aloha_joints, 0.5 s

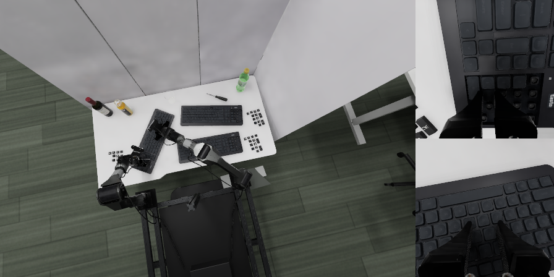R joints 49 150 -121 -5 32 5, 427 166 25, 42 45 -79, 74 -67 1, 30. L joints 1 93 -34 2 31 33, 233 321 24, 3 4 -100, -52 -86 -5, 14. Camera 49 -102 1230, 20 -4 -98, -19 -98 0
[0.020, 1.616, -0.589, 0.036, 0.538, 0.581, 0.14, 0.856, 2.614, -2.120, -0.079, 0.559, 0.079, 0.31]

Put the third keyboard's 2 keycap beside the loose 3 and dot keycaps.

[0.029, 1.529, -0.578, 0.028, 0.570, 0.585, 0.09, 0.860, 2.632, -2.118, -0.065, 0.563, 0.067, 0.32]
